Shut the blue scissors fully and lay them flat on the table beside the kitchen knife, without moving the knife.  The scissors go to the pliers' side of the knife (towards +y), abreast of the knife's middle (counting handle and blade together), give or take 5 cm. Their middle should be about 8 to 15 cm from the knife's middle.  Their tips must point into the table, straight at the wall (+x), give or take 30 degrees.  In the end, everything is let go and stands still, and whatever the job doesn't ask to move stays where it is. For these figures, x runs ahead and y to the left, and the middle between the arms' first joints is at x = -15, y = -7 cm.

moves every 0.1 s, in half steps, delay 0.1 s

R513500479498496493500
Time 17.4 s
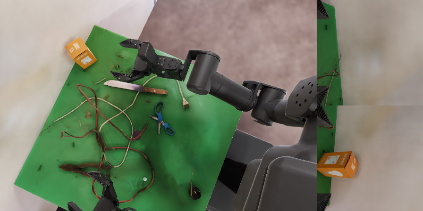C581 R459679323408529527528500596108e596671273 L433674212418526551552499585108e559668139

R529498457495490484500
R537496441494486479500e525492538
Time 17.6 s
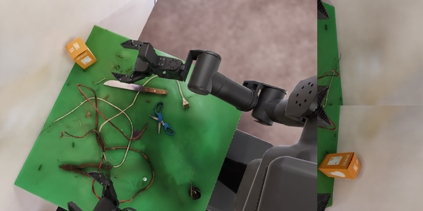C581 R462679319409535523525501597108e597670275 L433674212418526551552499585108e559668139

R540494439497486478500e520490547
R537498447499486478500
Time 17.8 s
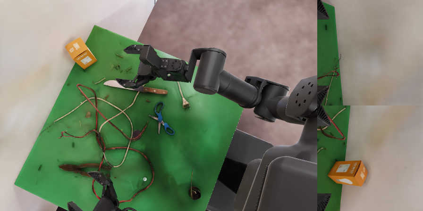C581 R466680313412543518521501598108e599670278 L433674212418526551552499585108e559668139

R535496446498486480500
R536498443497484478500
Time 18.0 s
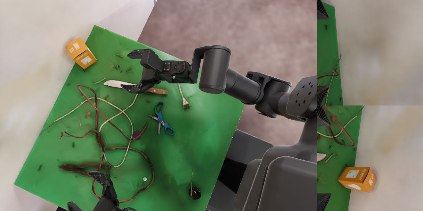C581 R470680308415551514516501599108e599669280 L433674212418526551552499585108e559668139

R529498451498486480500
R527498452500486481500e474492527
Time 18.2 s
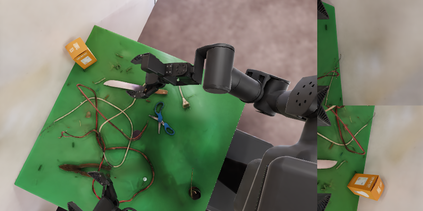C581 R474681302419557509511501599108e597669282 L433674212418526551552499585108e559668139

R534506444499484477500e470486545
R525502462502488482500
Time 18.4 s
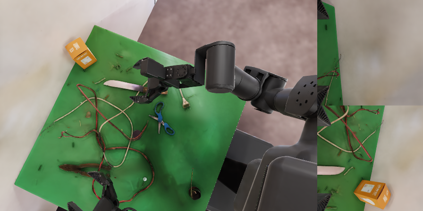C581 R478683295424565502505502600108e595668286 L433674212418526551552499585108e559668139

R524504472503490480500
R535518465503486473500
